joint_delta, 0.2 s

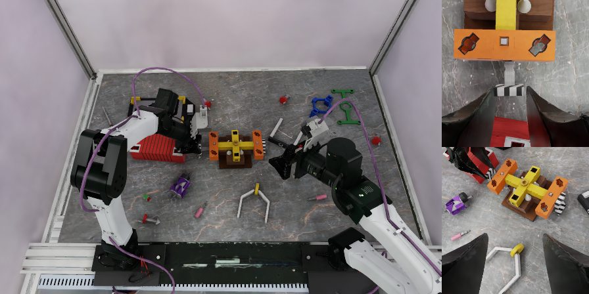R joints 27 42 33 -11 -15 12, 232 -133 214, 70 64 -32, 57 -77 -28, 60. L joints -15 107 71 -33 44 62, 350 111 68, 6 -73 -68, -100 -8 0, 32. Camera -172 6 956, 50 3 -86, 1 -100 -3

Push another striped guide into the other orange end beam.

R500500500500500500501 L517485492478477507486
